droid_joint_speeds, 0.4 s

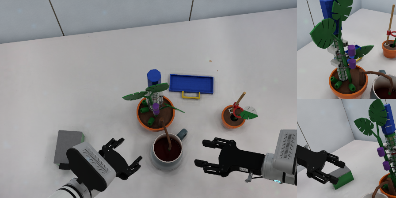R joints -2 79 -126 -82 -35 -48 80, 280 -129 156, 37 85 -37, 82 -49 -31, 53. L joints -16 -82 151 122 0 -38 -39, 307 48 146, 53 -55 -64, -77 -63 -10, 55. Camera 102 23 1030, 35 -4 -94, -11 -99 0

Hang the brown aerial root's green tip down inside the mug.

done
